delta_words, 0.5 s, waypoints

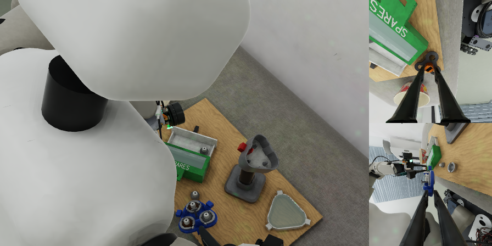R 34 722 261, -40 33 86, 20 94 -27, 7. L -81 776 477, -1 100 5, -92 1 -39, 17. Camera 819, 0 83 56, 100 0 0

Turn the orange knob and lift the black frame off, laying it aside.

R right 0 tipaway 0 close 7 L left 2 down 8 tipaway 0 open 15
